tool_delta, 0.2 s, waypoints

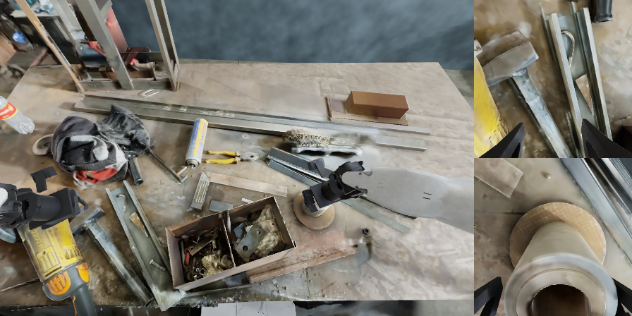R 263 703 284, -5 99 16, 94 -1 35, 89. L -441 621 215, 6 96 27, 92 -16 35, 50. Base. Head 0 58. Camera 807, 0 85 53, 100 0 0

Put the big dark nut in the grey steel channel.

R504501461502502502501 L500500500500500500501 B500500500 E500501
